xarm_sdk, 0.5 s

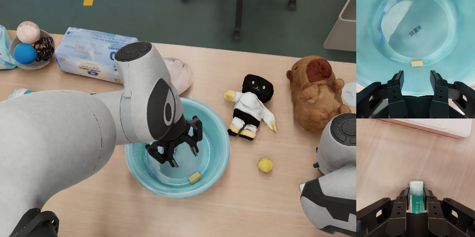R 328 -320 29, -11 -24 -96, -88 -42 21, 21. L 312 44 97, -35 -35 -87, 67 -75 3, 45. Camera 142 27 1020, 27 5 -96, 18 -98 0
right.set_servo_cartesian([327.6, -319.6, 29.2, 167.9, -9.5, -62.5])
right.set_gripper_position(214)
left.set_servo_cartesian([311.8, 44.5, 97.4, 178.2, 29.6, 40.9])
left.set_gripper_position(450)

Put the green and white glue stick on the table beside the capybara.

right.set_gripper_position(0)
left.set_servo_cartesian([311.1, 43.1, 89.3, 179.9, 29.8, 43.8])
left.set_gripper_position(452)
